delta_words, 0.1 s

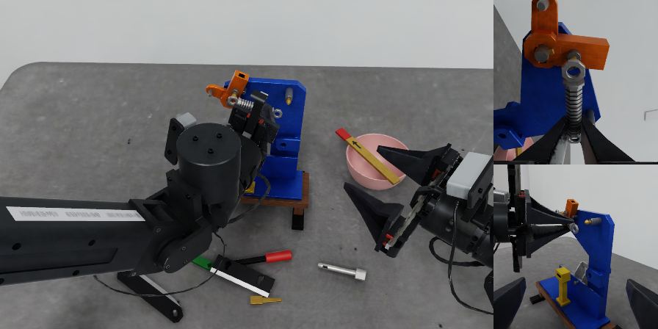R 154 406 358, -76 -1 66, 66 0 76, 79. L 25 388 448, 37 7 93, 25 -97 -3, 10. Camera 618, 0 74 67, 100 0 0

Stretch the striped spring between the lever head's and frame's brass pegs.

R right 0 tipaway 0 open 1 L right 1 tipaway 0 close 10
